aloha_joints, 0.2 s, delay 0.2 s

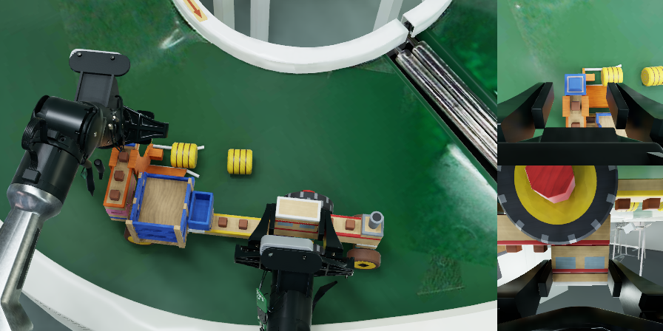R joints 63 113 -63 77 -58 -43, 372 22 122, 98 9 -20, -9 100 1, 63. L joints -4 98 -90 5 60 -9, 432 293 187, 51 3 -86, 7 -100 0, 53. Camera 10 22 1019, 42 9 -90, 20 -98 0
[-0.072, 1.702, -1.578, 0.080, 1.043, -0.150, 0.74, 1.099, 1.975, -1.096, 1.342, -1.006, -0.744, 0.89]

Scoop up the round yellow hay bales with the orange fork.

[-0.111, 1.720, -1.593, 0.113, 1.046, -0.201, 0.76, 1.070, 1.965, -1.025, 1.313, -1.016, -0.697, 0.31]
